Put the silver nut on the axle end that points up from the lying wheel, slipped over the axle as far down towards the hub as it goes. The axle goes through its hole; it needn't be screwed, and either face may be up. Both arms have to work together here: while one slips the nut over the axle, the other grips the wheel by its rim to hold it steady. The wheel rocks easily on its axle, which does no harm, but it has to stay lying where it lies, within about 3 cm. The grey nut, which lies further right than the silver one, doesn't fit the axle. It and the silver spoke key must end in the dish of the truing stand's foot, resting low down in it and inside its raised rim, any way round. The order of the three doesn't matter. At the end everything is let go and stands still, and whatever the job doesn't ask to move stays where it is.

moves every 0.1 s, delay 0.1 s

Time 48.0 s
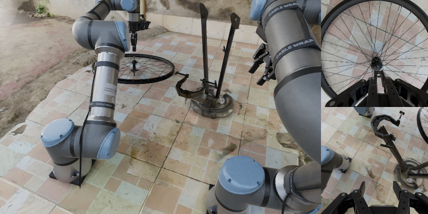C540 R582605414465594500489496599071 L454652567495598481500481402014

R434432547496462487500
R420425547497457485500
R408422544498454483500
R426440531499464487500
R422442525500464487500
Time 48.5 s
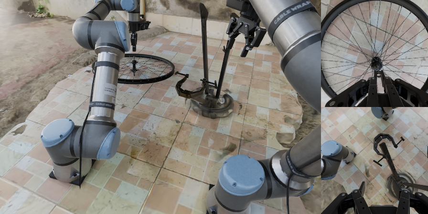C540 R562586427481597486452503588071 L454652567495598481500481402014

R422446518501465488500
R421448513501465488500
R427453508502468489500
R442464504502475491500
R461476501501483494500
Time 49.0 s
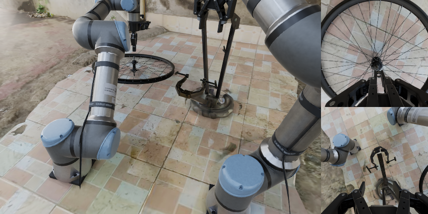C540 R539570432499599483425510565071 L454652567495598481500481402014

R477486500501490497500
R488493500500495498500
R494496501
R497498501
R499499501
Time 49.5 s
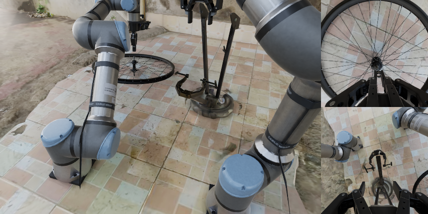C540 R532565431505599484418513556071 L454652567495598481500481402014

hold
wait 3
R496504507
R485515527500502501500
R469534556500504501500
R451558589500507502500
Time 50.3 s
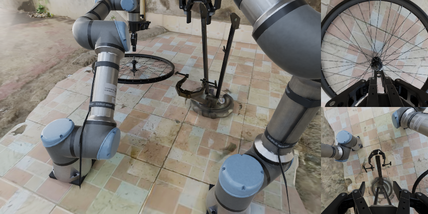C540 R530566434505599484419513556071 L454652567495598481500481402014

R457553579500506502500
R448576601499508502500
R461560576499506501500
R453587598499507501500
R465570575499506501500
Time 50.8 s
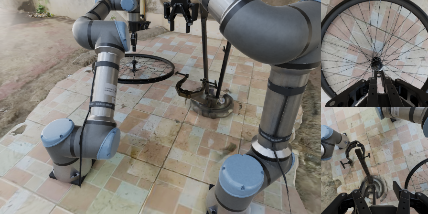C540 R516584459503599483422512562071 L454652567495598481500481402014

R458600596499507502500
R469580573499506501500
R465611590499508502500
R475587568499506501500
R473615581499508502500
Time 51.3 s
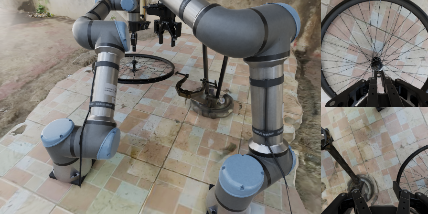C540 R504610484500598482426512567071 L454652567495598481500481402014

R481589560500506501500
R481611567499507501500
R483621566499507501500
R488599552499506501500
R491597546499505501500
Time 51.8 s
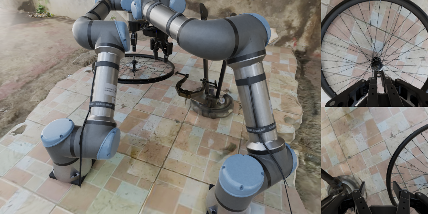C540 R497641505498598482431512572071 L454652567495598481500481402014

R494576534500504501500
R496553523500503501500
R498534514
R499518507
R499509504
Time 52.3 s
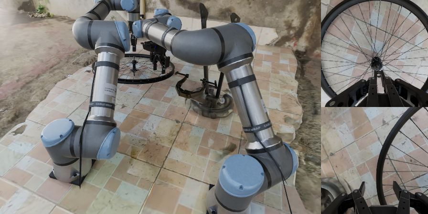C540 R495662514497598481434512574071 L454652567495598481500481402014

R500505502
R500503501
hold
hold
hold
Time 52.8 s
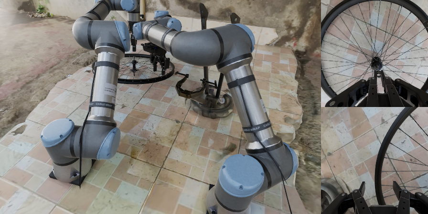C540 R495664515496598481434512575071 L454652567495598481500481402014

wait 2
R500503498500500500469
R499506497500500500469
R499510497500500500469
R498511496
R498511496500500500478
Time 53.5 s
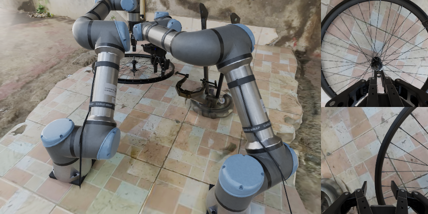C540 R495666515496598481434512575056 L454652567495598481500481402014

R498510496500500500492
R498508497
R499507497
R499506497
R499506497
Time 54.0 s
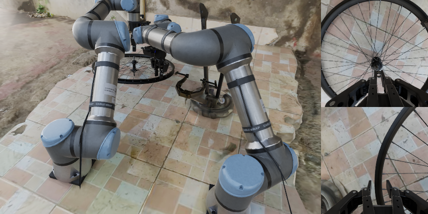C540 R495669514496598481435512575041 L454652567495598481500481402014

R499506498
R499505498
R499504498
R499504498
R499504498
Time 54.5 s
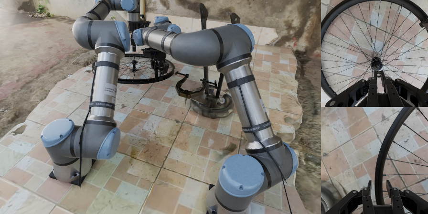C540 R495671514496598481435512575041 L454652567495598481500481402014

R499504498
R499504498
R499504498
R499503499
R499503499
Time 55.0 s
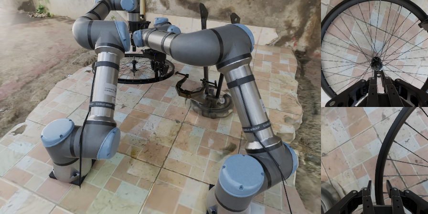C540 R495672513496598481435512575041 L454652567495598481500481402014

R499503499
R499504498
R499505498
R499505498
R499504498500500500460
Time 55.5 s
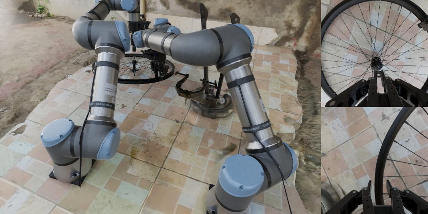C540 R495673513496598481435511575040 L454652567495598481500481402014

R499503499500500500460
R500502499500500500460
hold
R500501499500500499468
R500501499500500499479
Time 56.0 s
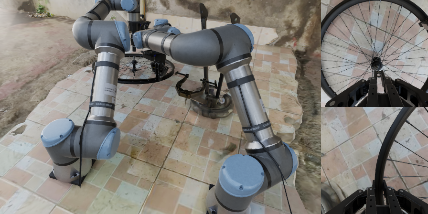C540 R495674513496598482435511575022 L454652567495598481500481402014

R500500499500500499479
R500500499500500500479
hold
hold
hold
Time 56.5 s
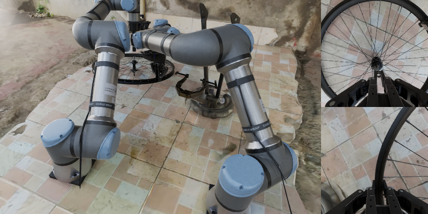C540 R494674513496598482435512575022 L454652567495598481500481402014

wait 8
L499509500
L498524498
L497532496
L497527496
L498518497
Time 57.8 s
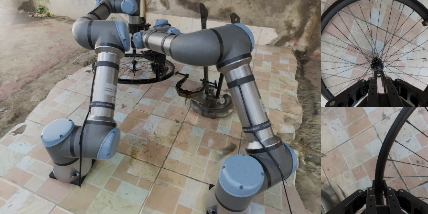C540 R494674513496598481435511575022 L454656566495598481500481402014

L498509499
L499504500
hold
hold
L499498500
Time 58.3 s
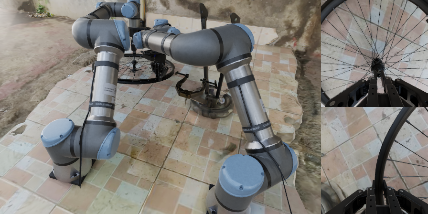C540 R495674513496598482435511575022 L454660566495598481500481402014

L499498500
hold
hold
hold
hold
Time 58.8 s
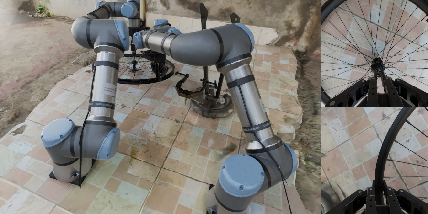C540 R495674513496598482435511575022 L454660566495598481500481402014

hold
L500501500
L500502500
L500503500
L500504499
L500505499
L499505499
L499505499
L499503500
L500502500
hold
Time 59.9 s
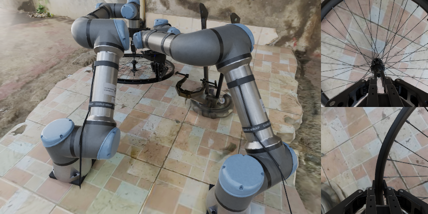C540 R495674513496598482435511575022 L454661565495598481500481402014

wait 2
L500502500
L500504500
L500505499
L500505499
L500505499
L500504499
L500504499
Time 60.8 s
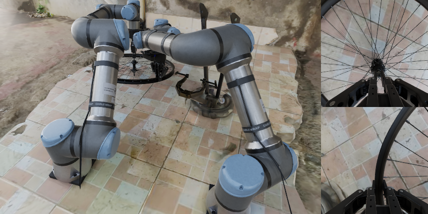C540 R495674513496598482435511575022 L454663565495598481500481402014

L500504499
L500504499
L500504499
L500504499
L500504499
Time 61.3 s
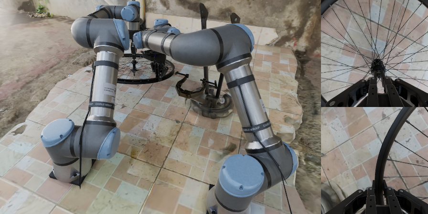C540 R495674513496598482435511575022 L454664565495598481500481402014

L499503499
L499503499
L499503500
L500503500
hold
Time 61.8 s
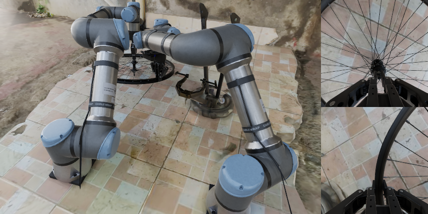C540 R495674513496598482435511575022 L453665565495598481500481402014

hold
hold
hold
R500500500500500500519 L500500500501500499516
R500500500500500500519 L500500500501500499516
R500500500500500500519 L500500500501500500516
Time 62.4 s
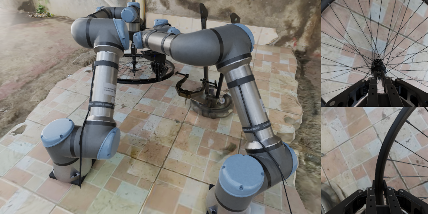C540 R494674513496598482435511575022 L453665565496598482500481402014

R500500500500500500519 L500500500500500500516
R500500500500500500518 L500500500500500500510
hold
hold
hold
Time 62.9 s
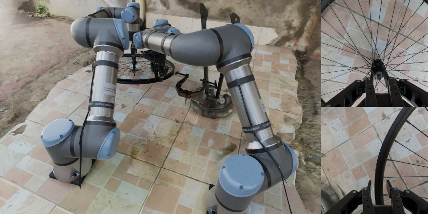C540 R495674513496598481435511575040 L453666565496598482500482402030

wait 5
R500494501 L500494501
R501488502 L500488502
R501482504 L501483503
R501477505 L501480504
R502475505 L501479504
R502475505 L502480504
R502474505 L502481504
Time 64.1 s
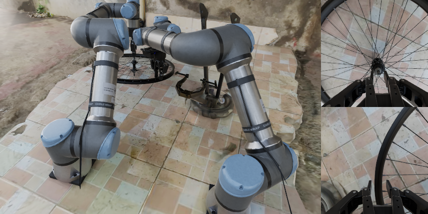C540 R495670513496598481435512575040 L453660566496598482500482402030

R502473505 L502480504
R502473505 L502480504
R502473506 L502479504
R502473506 L502479504
R502474506 L502480504
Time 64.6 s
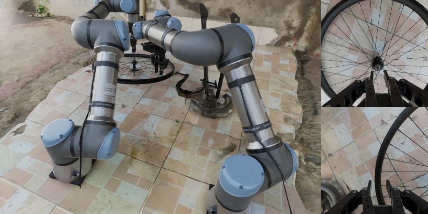C540 R495662515496598481435512575040 L454652567496598482500482402030

R502480504 L502486503
R502487503 L502492502
R502493502 L502497501
R501496501
R501498501 L501503500
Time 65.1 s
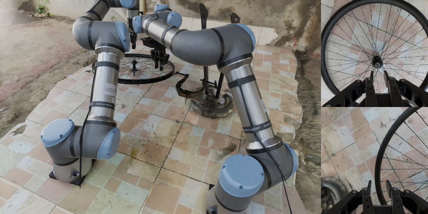C540 R495657516496598482435511575040 L454648568496598482500482402030

L501503500
L500503499
L500502499
hold
hold
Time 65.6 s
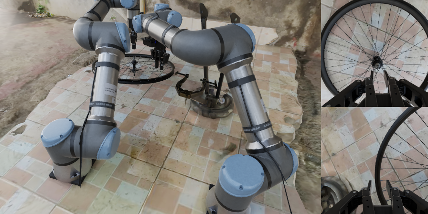C540 R495656516496598482435511575040 L454648568496598482500482402030

hold
L500497500
L500497501
L500497501
hold
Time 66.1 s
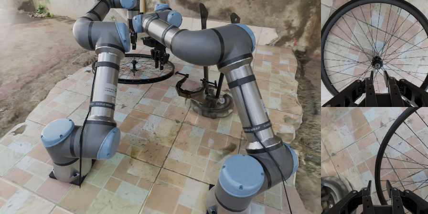C540 R495656516496598482435511575040 L454649568496598482500482402030

hold
hold
hold
hold
L500503499
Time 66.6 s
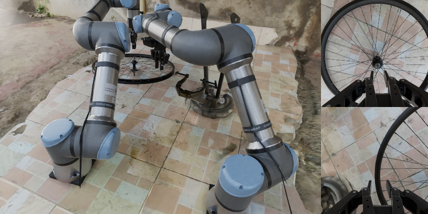C540 R495657516496598482435511575040 L454648568496598482500482402030

L500503499
L500503499
L500503500
hold
hold
hold
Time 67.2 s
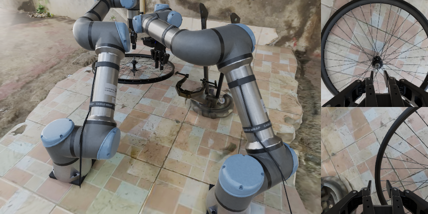C540 R495657516496598482435511575040 L454648568496598482500482402030

hold
hold
hold
hold
hold
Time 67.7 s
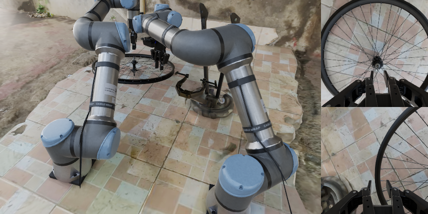C540 R495657516496598482435511575040 L454649568496598482500482402030

hold
hold
hold
hold
hold
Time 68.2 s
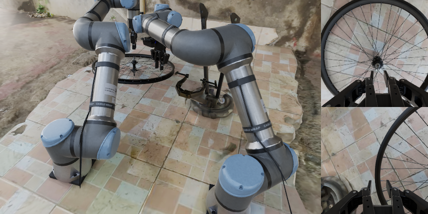C540 R495657516496598481435511575040 L454648568496598482500482402030

done
